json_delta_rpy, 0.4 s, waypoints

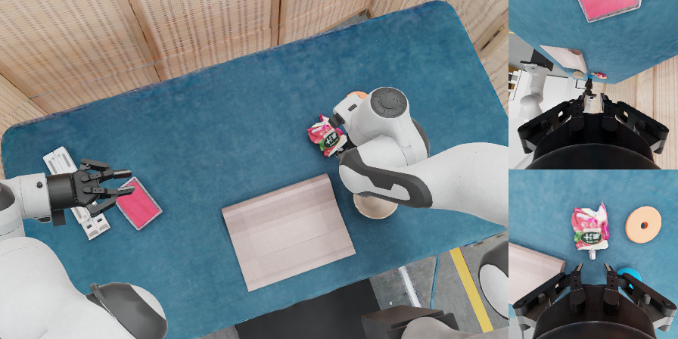R 517 -204 71, 1 0 -100, 41 -91 0, 42. L 537 353 223, 1 -93 -36, 99 6 -14, 30. Camera 250 125 1206, 24 -6 -97, -25 -97 0

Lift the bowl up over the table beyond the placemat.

{"right": {"position": {"x": -86.8, "y": -50.7, "z": 55.5}, "rotation": {"roll": 4.5, "pitch": 1.0, "yaw": -22.9}}, "left": {"position": {"x": 0.4, "y": -0.3, "z": 0.1}, "rotation": {"roll": 0.0, "pitch": 0.1, "yaw": 0.1}}}
